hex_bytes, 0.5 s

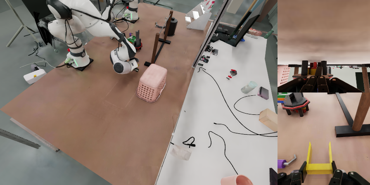R 3 814 857, 29 64 71, 91 3 -40, 52. L -92 836 1317, 80 43 -42, 46 0 89, 0. Camera 871, 5 81 58, 100 -6 0

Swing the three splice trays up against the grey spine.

D78695715B3173C897DE7800800800800800800FFF
